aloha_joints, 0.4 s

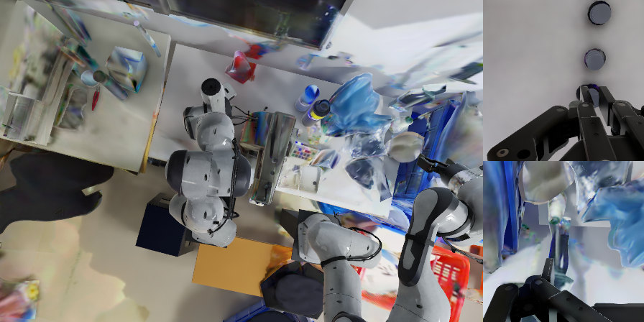R joints -10 -52 -26 -149 -7 126 -30, 341 -473 374, 49 0 -87, 0 100 1, 88. L joints -23 15 27 -144 -18 157 17, 457 302 -1, -1 0 -100, 0 100 0, 14. Camera 145 144 1326, 8 1 -100, 18 -98 0
[-0.398, 0.259, 0.464, -2.518, -0.319, 2.733, 0.305, 0.16, -0.169, -0.910, -0.460, -2.603, -0.130, 2.205, -0.525, 1.00]

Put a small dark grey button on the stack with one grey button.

[-0.379, 0.292, 0.439, -2.510, -0.356, 2.757, 0.332, 0.00, -0.169, -0.910, -0.460, -2.603, -0.130, 2.205, -0.525, 1.00]
